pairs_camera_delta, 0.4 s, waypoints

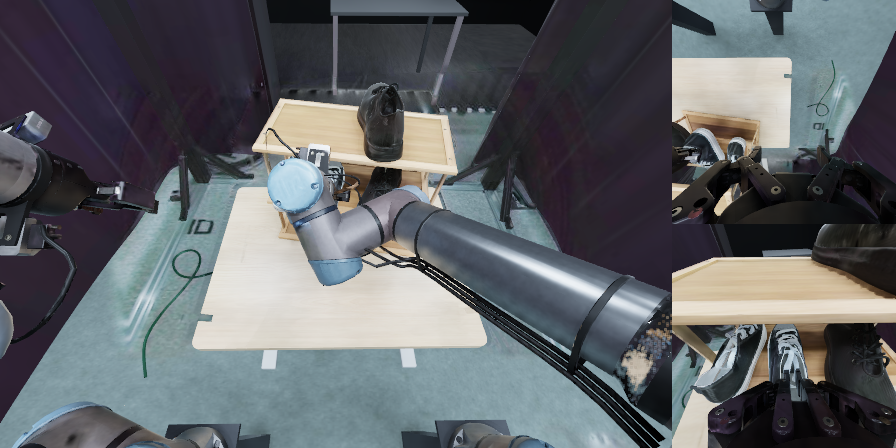R -24 -76 663, 11 -7 99, 99 14 -10, 12. L -355 -28 443, -2 16 99, -100 -1 -2, 87. Camera 746, 1 -61 -79

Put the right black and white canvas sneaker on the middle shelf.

R: position x=+8 y=-30 z=+36 rotation rx=-0.1 ry=+0.0 rz=+0.0 grip=+40 | L: position x=+0 y=+0 z=+0 rotation rx=+0.3 ry=+0.0 rz=+0.1 grip=+1
